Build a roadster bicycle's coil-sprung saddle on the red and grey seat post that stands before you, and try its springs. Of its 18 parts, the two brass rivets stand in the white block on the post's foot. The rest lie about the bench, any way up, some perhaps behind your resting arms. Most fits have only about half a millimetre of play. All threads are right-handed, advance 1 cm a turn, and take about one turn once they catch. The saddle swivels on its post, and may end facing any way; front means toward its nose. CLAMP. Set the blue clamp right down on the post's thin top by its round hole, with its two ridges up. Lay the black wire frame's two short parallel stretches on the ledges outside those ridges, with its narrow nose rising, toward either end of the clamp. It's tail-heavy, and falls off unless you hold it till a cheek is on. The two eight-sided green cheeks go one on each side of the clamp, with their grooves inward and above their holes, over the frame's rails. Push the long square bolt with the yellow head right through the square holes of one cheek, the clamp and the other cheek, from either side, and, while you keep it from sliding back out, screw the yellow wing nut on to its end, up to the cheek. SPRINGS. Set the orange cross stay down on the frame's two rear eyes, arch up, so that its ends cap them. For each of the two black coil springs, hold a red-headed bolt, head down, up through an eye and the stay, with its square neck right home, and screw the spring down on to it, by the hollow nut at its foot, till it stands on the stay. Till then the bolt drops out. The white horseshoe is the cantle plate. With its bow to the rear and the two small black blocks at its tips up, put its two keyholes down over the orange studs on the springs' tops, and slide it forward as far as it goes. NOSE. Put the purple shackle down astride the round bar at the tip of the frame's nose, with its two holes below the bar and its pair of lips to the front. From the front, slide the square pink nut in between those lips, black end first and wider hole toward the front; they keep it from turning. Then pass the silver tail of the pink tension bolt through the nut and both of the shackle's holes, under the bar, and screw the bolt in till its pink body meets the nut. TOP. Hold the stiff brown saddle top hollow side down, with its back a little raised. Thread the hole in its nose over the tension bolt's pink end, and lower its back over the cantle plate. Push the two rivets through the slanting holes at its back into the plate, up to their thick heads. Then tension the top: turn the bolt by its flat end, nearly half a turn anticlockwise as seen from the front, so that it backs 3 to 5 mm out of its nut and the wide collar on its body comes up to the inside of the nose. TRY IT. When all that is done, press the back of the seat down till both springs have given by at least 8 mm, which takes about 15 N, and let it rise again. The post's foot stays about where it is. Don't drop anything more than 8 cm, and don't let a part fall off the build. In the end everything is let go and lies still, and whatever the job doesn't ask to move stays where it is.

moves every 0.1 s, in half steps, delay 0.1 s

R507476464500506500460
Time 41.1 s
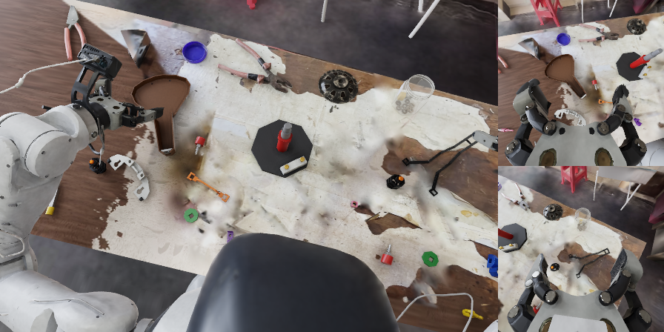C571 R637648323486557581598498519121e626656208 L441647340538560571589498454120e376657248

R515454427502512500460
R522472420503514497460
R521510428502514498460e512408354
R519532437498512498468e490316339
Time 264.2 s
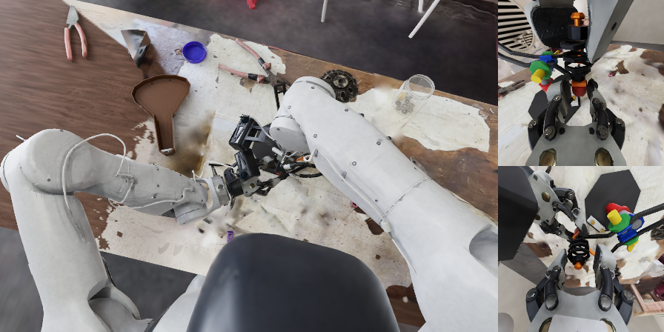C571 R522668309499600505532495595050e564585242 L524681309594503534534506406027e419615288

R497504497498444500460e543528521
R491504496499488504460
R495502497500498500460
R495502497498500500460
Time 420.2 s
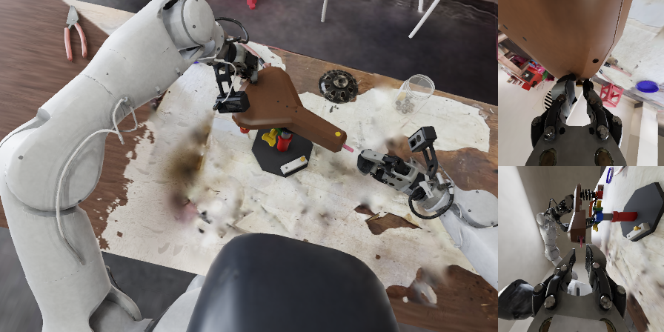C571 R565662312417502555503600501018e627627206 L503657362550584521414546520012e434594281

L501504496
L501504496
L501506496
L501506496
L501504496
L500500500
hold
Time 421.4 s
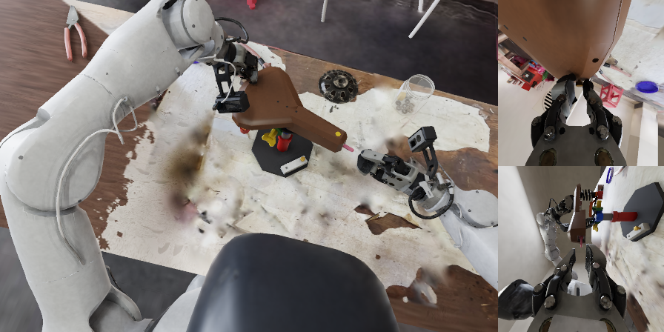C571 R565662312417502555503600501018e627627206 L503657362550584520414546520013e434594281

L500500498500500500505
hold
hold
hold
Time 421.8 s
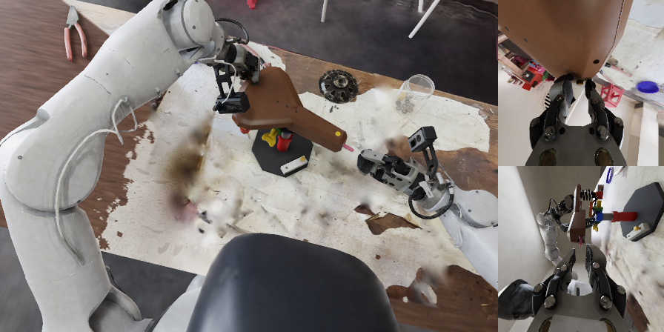C571 R565662312417502555503600501018e627627206 L503657362550584520414546520020e433593281

L492486500
L484474501
L487478505502498500481
L493488506502498500481
L498496502500500500491
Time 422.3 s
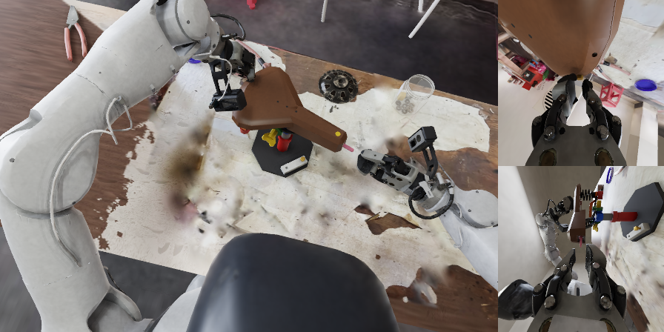C571 R565662312417502555503600501018e627627206 L501655361550584520414547520004e433593280

hold
L499498504
hold
hold
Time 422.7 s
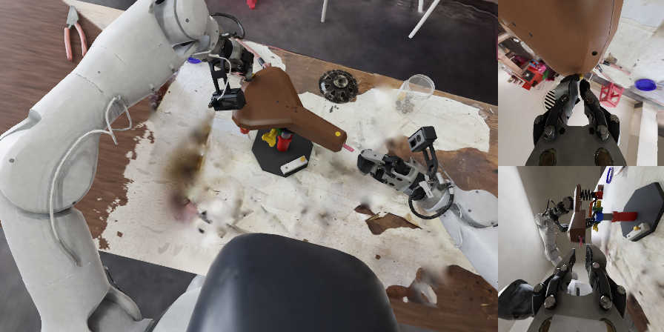C571 R565662312417502555503600501018e627627206 L501654362550584520414547520000e433593280

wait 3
L502504498
L503510495
L503508495
L501506496
L503508495
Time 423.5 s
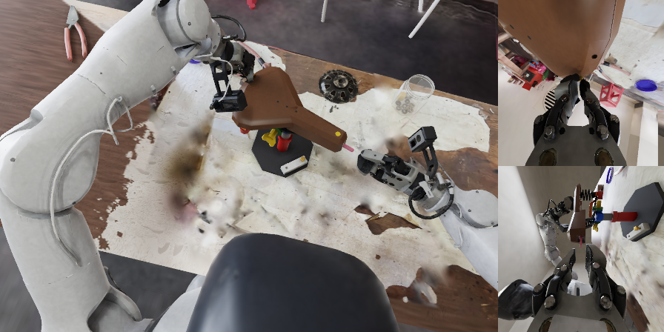C571 R565662312417502555503600501018e627627206 L502655361550584520414546520000e433593280

L503508495
L503508493
L504512491
L500500500500500500500
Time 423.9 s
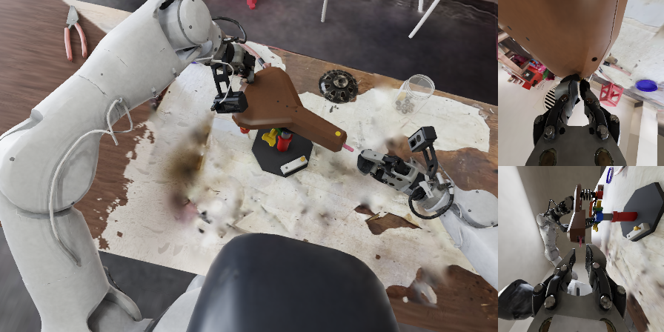C571 R565662312417502555503600501018e627627206 L502656362550584521414547520000e432593280

L500500500
hold
L502504498
L491480508
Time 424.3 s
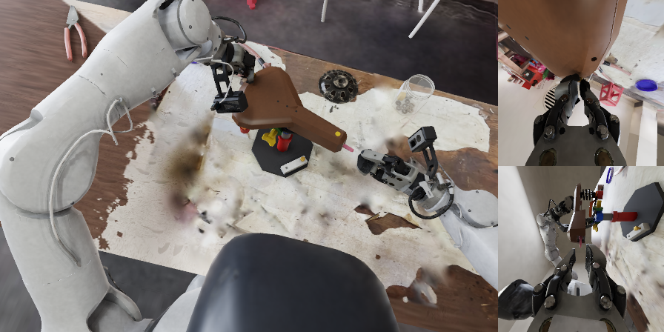C571 R565662312417502555503600501018e627627206 L502656362550584521414547520000e432593280

L479456519
L484462520
L494486510
hold
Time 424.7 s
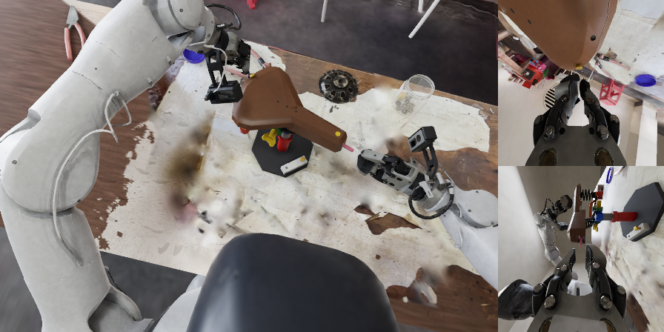C571 R565662312417502555503600501018e627627206 L499651364550584521414547520000e432592280

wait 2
L479496478504500501530
L456492458507500503530
L446482448507500505522
L466486466505500503506
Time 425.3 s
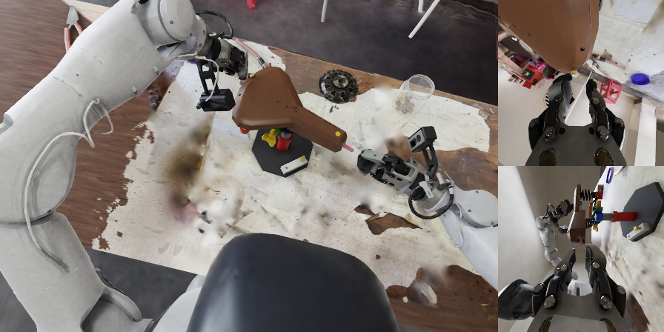C571 R565662312417502555503600501018e627627206 L492650358548584524413544522028e425588275

L468488464505500503500
L457492454507498505500
L451488445509498502500
L469490462
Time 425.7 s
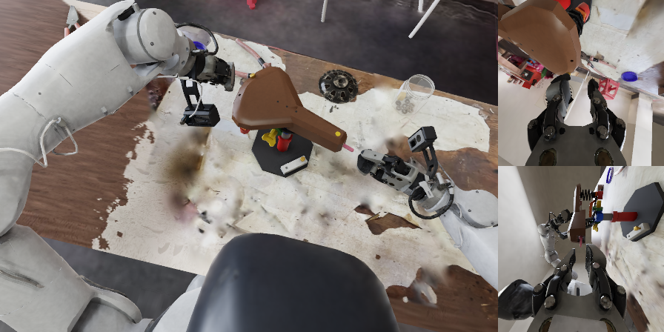C571 R565662312417502555503600501018e627627206 L486649351546584528412541523030e417584267

L483500457507500503500
L485510442510500506500
L484512428510500506500
L490506453507500503500
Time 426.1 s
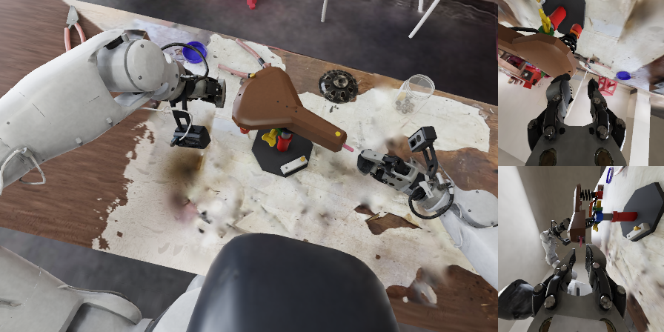C571 R565662312417502555503600501018e627627206 L481650341543584533410537525030e409581259

L505514456505502503500e492488471
L516524450507500505500e496486472
L521532436510500506500
L513520456507500503500
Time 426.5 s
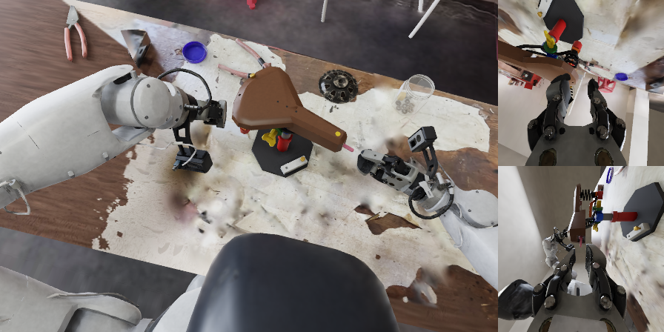C571 R565662312417502555503600501018e627627206 L483655331541583537409533526030e406579253

L522520458505502503500
L532528456509500504500
L537536445510502506500
L525524462505502505500
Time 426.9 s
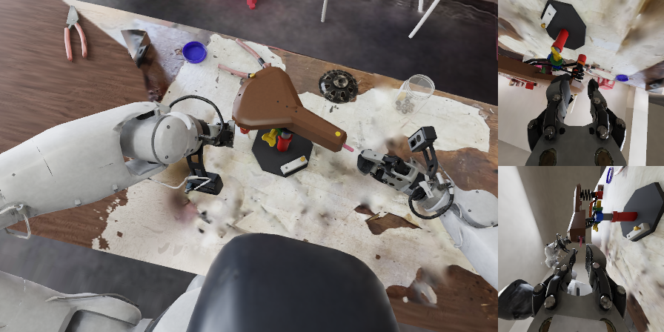C571 R565662312417502555503600501018e627627206 L487660323539582542408529528030e407577251

L531526471505502505500
L543534472510500506500
L551546462508502509500
L533530472503502505500
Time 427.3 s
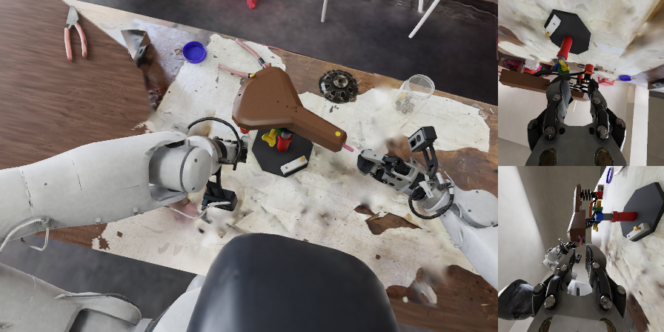C571 R565662312417502555503600501018e627627206 L495666317536581547407524529030e413576254

L537530480505502505500
L550534485509500504500
L559544477508502507500
L539530483505502505500
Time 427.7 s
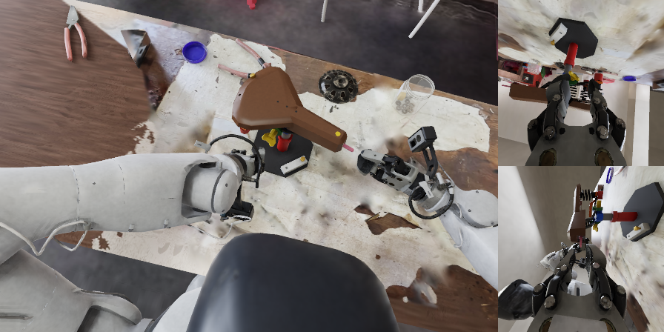C571 R565662312417502555503600501018e627627206 L504673313533579551407519530030e424575259

L540528487505502505500e563500515
L551532489510500506500
L562540483510502506500
L540526487505502505500
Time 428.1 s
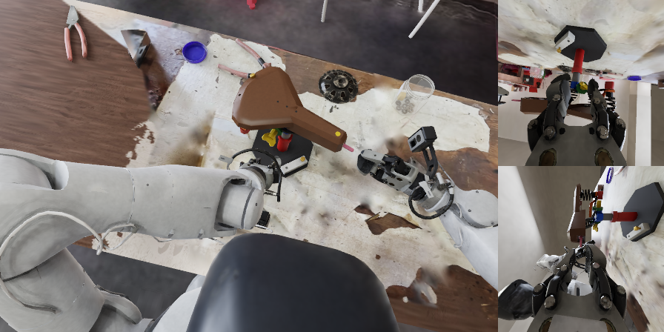C571 R565662312417502555503600501018e627627206 L513679311530578556406514531030e438576263

L539528492505500505500
L553534497509498504500
L564544492510502506500
L540526495505502505500
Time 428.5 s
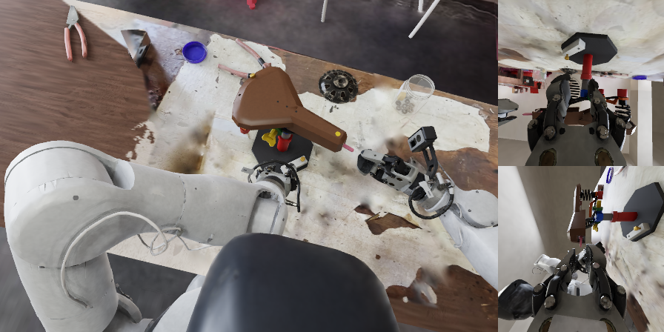C571 R565662312417502555503600501018e627627206 L522686309527575560405509531030e452580266

L535526513505500505500
L539530528509500504500
L539534528509500504500
L522520518
